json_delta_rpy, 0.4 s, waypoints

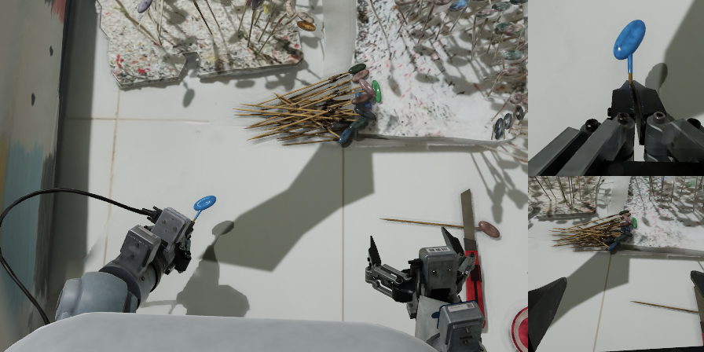R 300 -200 248, 80 14 -58, 17 -99 0, 101. L 332 128 73, 56 -29 -77, -47 -88 0, 3. Camera 98 -8 1205, 28 1 -96, 5 -100 0

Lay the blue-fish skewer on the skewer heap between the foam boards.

{"left": {"position": {"x": 89.1, "y": -95.6, "z": -11.1}, "rotation": {"roll": -6.0, "pitch": -1.5, "yaw": 0.6}, "grip": 0.00}}
